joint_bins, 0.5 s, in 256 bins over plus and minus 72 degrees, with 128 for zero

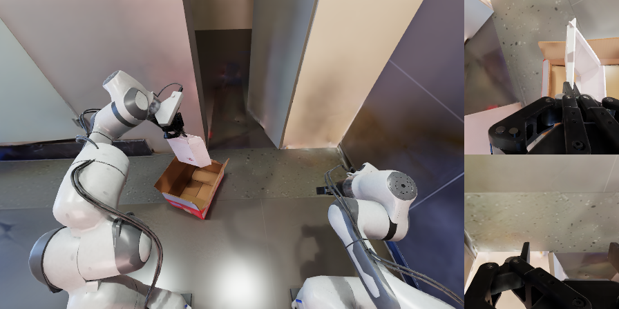R joints -4 -63 -8 -162 -3 127 -9, 346 -367 392, 47 2 -88, 0 100 2, 88. L joints -14 0 17 -94 -29 100 -60, 592 225 498, 14 -47 -87, -88 34 -32, 2. Camera -46 31 1106, 65 -1 -76, -4 -100 -1

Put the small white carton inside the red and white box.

128 128 128 128 128 128 128 255 129 128 127 128 128 127 128 0
